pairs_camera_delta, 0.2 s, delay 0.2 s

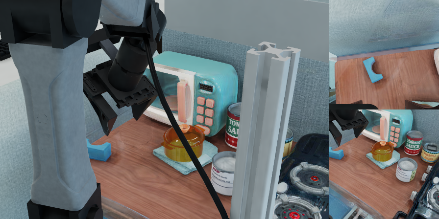R -83 26 809, -37 55 75, 69 -37 61, 74. Camera 511, 0 -88 -48

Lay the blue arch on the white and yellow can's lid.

position x=-36 y=+11 z=+17 rotation rx=-1.0 ry=-15.1 rz=-5.5
